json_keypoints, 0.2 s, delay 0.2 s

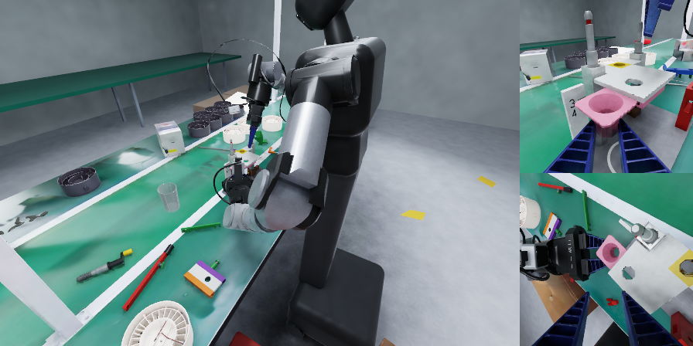R 268 96 232, -2 56 -83, 50 -71 -50, 40. L 288 151 128, 61 -79 -3, -79 -61 -1, 26. Camera -163 769 644, 41 -72 -56, -87 -50 0
{"right": {"points": [270.8, 28.0, 331.1, 253.2, 116.9, 246.9, 283.2, 74.2, 217.0]}, "left": {"points": [214.5, 246.1, 131.9, 269.7, 137.1, 127.9, 305.9, 165.0, 128.5]}}

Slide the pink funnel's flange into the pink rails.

{"right": {"points": [270.7, 28.1, 331.1, 253.0, 117.2, 247.0, 283.3, 73.9, 216.8]}, "left": {"points": [212.9, 238.0, 131.2, 278.3, 137.0, 127.0, 294.1, 149.2, 127.3]}}
